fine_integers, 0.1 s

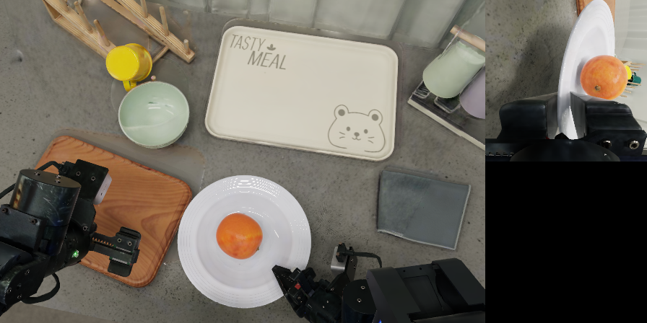R 292 -87 79, 51 68 -53, 32 42 85, 8. L 305 184 214, 38 -8 -92, 21 98 0, 86. Camera 182 -38 862, 36 4 -93, 11 -99 0
29178,-8677,7869,8039,23761,13196,751,30535,18380,21360,2924,27309,-545,8567

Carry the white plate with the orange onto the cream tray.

29481,-8407,8705,7622,23685,13503,0,30523,18367,21369,2915,27301,-535,8580
